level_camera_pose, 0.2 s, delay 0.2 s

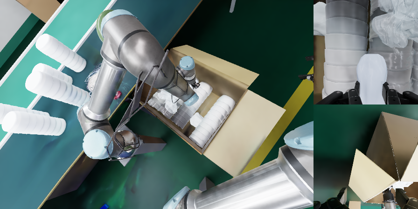R 442 701 318, -66 67 34, -47 -1 -88, 87. L -44 953 402, -1 100 -1, -78 0 63, 42. Camera 698, -29 92 27, 95 31 0
R610675330434567534453499412087 L489738350499600499422500563042

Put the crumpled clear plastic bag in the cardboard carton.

L489742350500600500422500563070
